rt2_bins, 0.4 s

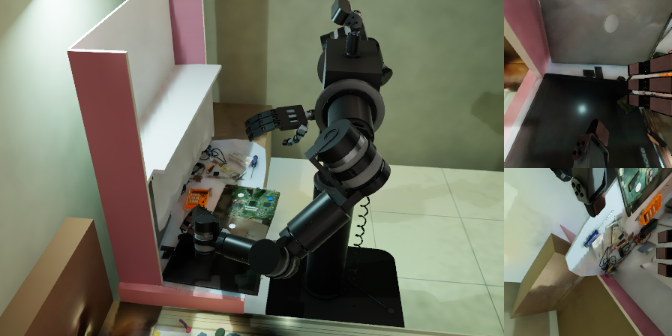R 274 -423 177, 31 67 -67, 94 -34 9, 117, tips -36 86 166, 67 209 226, 63 236 201, 63 256 169. L 509 220 54, -35 -36 -87, -83 55 10, 88, tips -28 -96 158, 2 -187 192, -4 -211 167, -4 -229 137. Camera 117 1550 1361, 12 -82 -56, -99 -14 0

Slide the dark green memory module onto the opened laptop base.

0 128 128 128 128 128 128 0 128 128 128 128 128 128 128 128 128 128 128 128 126 133 128 128 131 132 73 128 128 128 128 128 128 128 128 128 128 128 128
